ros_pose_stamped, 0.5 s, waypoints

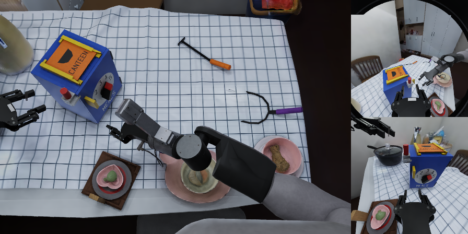R 397 229 129, 46 78 -43, 86 -51 0, 39. L 388 386 275, 57 -73 -37, -79 -62 0, 43. Camera 116 73 856, 37 -1 -93, -1 -100 0
right_pose: {position: {x: 0.3966, y: 0.2290, z: 0.1285}, orientation: {x: -0.735, y: -0.419, z: -0.463, w: 0.264}}
right_gripper: {position: 0.0393}
left_pose: {position: {x: 0.3885, y: 0.3861, z: 0.2746}, orientation: {x: 0.746, y: -0.362, z: 0.504, w: 0.244}}
left_gripper: {position: 0.0428}

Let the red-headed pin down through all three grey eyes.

finished: true
